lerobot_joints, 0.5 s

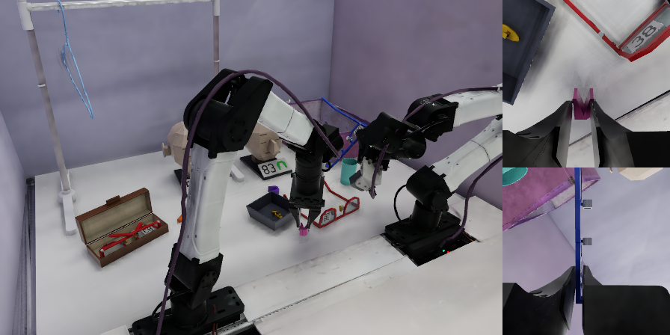R joints 76 38 30 -56 60 -84, 189 -235 210, 89 0 -45, 26 82 51, 4. L joints -71 106 70 -39 -9 -31, 125 -33 51, 22 -20 -95, -63 -78 2, 19. Camera -466 417 610, 78 -39 -49, -45 -89 1
{"right_j1.pos": 75.7, "right_j2.pos": 38.5, "right_j3.pos": 30.2, "right_j4.pos": -56.1, "right_j5.pos": 60.0, "right_j6.pos": -84.4, "right_grip.pos": 5, "left_j1.pos": -70.8, "left_j2.pos": 106.1, "left_j3.pos": 70.3, "left_j4.pos": -39.1, "left_j5.pos": -9.2, "left_j6.pos": -31.2, "left_grip.pos": 20}

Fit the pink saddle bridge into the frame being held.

{"right_j1.pos": 75.7, "right_j2.pos": 38.5, "right_j3.pos": 30.2, "right_j4.pos": -56.1, "right_j5.pos": 60.0, "right_j6.pos": -84.4, "right_grip.pos": 0, "left_j1.pos": -57.6, "left_j2.pos": 103.2, "left_j3.pos": 80.4, "left_j4.pos": -33.8, "left_j5.pos": 11.2, "left_j6.pos": -31.5, "left_grip.pos": 0}
